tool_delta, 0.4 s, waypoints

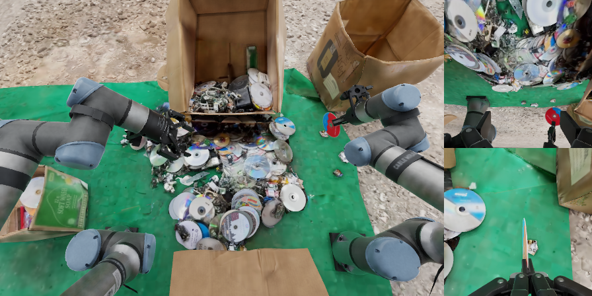R 486 723 431, 0 95 31, 96 -9 28, 3. L -108 562 263, 67 74 -5, 6 1 100, 87. Camera 895, -1 92 40, 100 2 0

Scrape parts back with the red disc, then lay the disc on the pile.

R498561545496506485497 L500500500500499501501
